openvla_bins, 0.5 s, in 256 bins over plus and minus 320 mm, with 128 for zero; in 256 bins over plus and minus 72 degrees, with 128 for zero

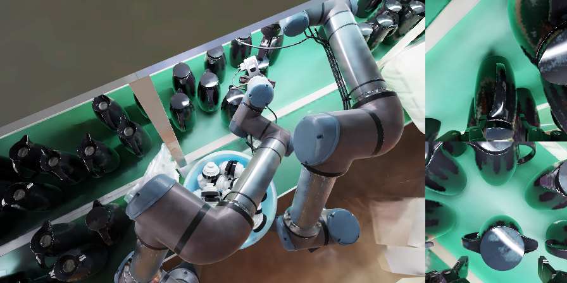R 216 -380 928, 0 34 94, 37 -87 32, 87. L 183 -264 922, 13 -41 90, -98 -18 6, 44. Camera 1016, 0 -34 -94

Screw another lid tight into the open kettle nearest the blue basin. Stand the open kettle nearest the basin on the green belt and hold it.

128 128 128 128 128 128 255 116 163 99 123 136 154 254
